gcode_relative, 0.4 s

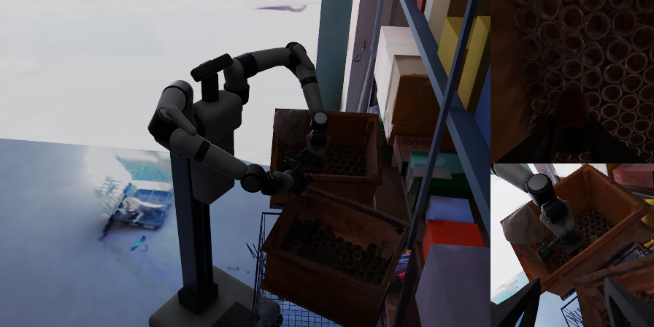R 428 -27 1212, -18 95 -24, 90 7 -43, 55. L 306 273 983, -23 32 -92, -46 80 39, 27. Base. Camera 1077 -1149 2114, -51 65 -56, 79 61 0

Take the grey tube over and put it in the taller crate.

T1 G91 G1 X0.0 Y0.0 Z0.0 A0.0 B0.0 C0.0 S56.1
T2 G91 G1 X-1.8 Y2.5 Z-8.7 A1.6 B0.5 C-0.4 S16.2
